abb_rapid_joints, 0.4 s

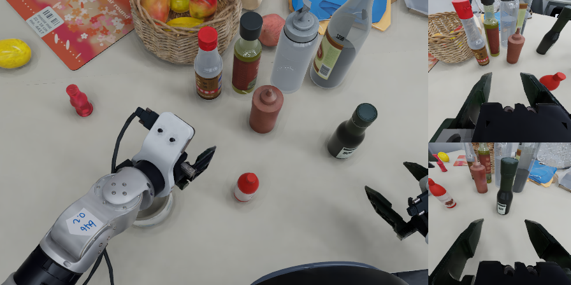R joints -2 -100 55 -22 73 -41 -4, 245 -221 81, 83 35 -43, 39 -92 0, 69. L joints -44 58 -30 -20 -62 39 -1, 334 52 103, 62 -63 -48, -72 -70 -1, 47. Camera 99 58 668, 37 -4 -93, -12 -99 0
T_ROB_R: MoveAbsJ [-2.1,-99.9,54.8,-21.9,73.4,-40.8,-4.2], vmax, fine, tool0;
T_ROB_R: g_MoveTo 69.4;
T_ROB_L: MoveAbsJ [-43.7,58.4,-29.9,-19.6,-62.2,39.4,-1.1], vmax, fine, tool0;
T_ROB_L: g_MoveTo 47.1;

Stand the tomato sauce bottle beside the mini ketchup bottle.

T_ROB_R: g_MoveTo 70.0;
T_ROB_L: MoveAbsJ [-34.8,64.8,-27.9,-35.0,-67.7,42.0,4.9], vmax, fine, tool0;
T_ROB_L: g_MoveTo 47.3;
